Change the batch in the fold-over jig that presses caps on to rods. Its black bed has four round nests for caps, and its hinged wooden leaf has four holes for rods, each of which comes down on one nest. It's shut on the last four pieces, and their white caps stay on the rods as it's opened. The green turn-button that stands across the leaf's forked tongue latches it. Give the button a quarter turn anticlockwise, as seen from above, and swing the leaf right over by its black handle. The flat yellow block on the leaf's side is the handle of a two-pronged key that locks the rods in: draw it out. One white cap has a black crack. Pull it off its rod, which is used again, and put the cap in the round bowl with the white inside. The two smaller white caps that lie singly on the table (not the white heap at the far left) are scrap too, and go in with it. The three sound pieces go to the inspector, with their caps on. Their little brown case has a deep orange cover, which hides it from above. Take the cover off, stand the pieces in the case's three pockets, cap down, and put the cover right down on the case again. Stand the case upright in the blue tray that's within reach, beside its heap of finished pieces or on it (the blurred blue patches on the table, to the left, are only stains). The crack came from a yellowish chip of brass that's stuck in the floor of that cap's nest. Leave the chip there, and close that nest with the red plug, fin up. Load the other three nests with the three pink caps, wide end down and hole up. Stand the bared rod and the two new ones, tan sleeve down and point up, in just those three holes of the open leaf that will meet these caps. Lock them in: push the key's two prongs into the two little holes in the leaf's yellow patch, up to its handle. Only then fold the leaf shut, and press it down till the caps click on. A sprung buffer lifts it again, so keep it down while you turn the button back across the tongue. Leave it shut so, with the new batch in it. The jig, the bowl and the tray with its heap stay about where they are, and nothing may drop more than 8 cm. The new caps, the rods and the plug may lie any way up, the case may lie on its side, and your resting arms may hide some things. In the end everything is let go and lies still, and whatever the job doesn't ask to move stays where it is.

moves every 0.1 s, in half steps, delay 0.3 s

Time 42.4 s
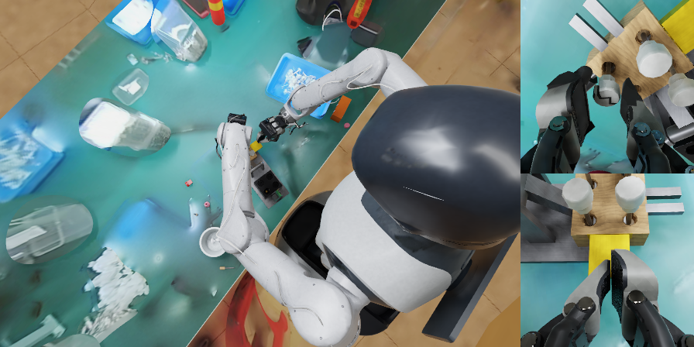C579 R498782336431549446438499579000e584683363 L477778329493599510598509483022e489695247

L497488503
L499484501
L497478503
L497476503
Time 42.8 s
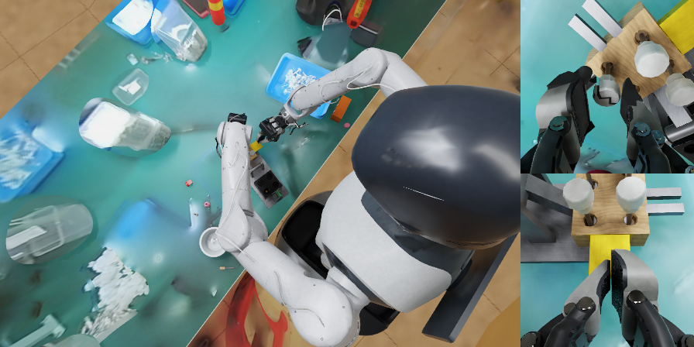C579 R498782335431549446438499579000e584683363 L477778329493599510598509483022e488693248

L497474500
L497478500
L497482500e484480501
L499490499e487482501
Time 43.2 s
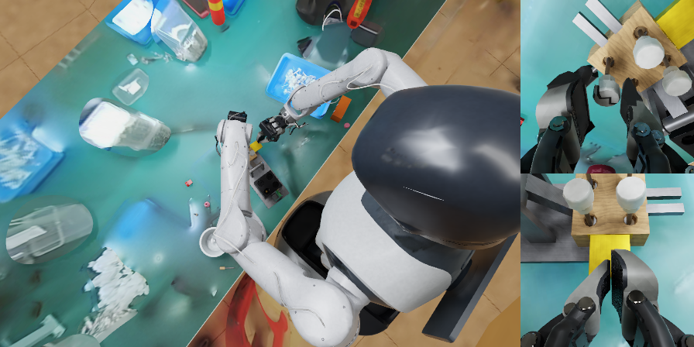C579 R498782335431549446438499579000e584683363 L477774329493599510598509482022e486692247

L493494498
hold
hold
hold
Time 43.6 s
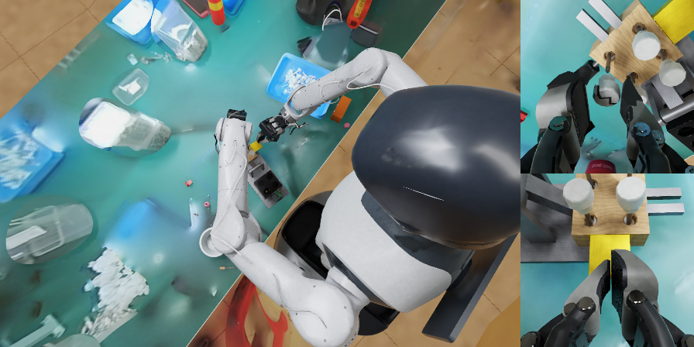C579 R498782336431549446438499579000e584683363 L477771329493599510598509482022e484689247

L498494491500504500490
L498490486500508500490
R503496503 L491482457500520500490
R508494506 L486476434500532500490
R511486509506500492500 L476482403499544501490e434474403
R514480509512500484500 L477488383499554501490e436466388
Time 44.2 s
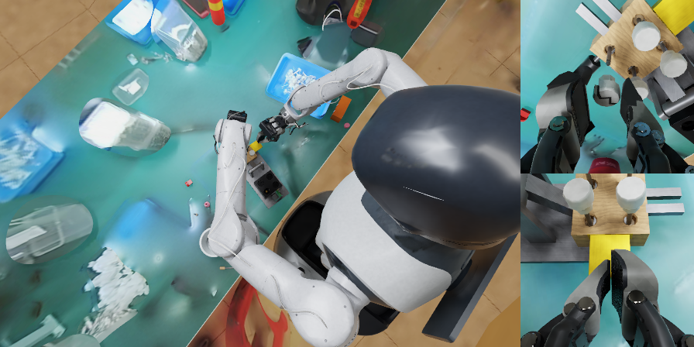C579 R498782336431549446438499579000e584682363 L477769327494599511597509477022e481689243

R499470501520500474540 L468494372499556501490
R492472494527500465540 L471498373500554500490
R480474483530498459540 L472504371499554501490
R474482477532496458524 L474508370499554501490
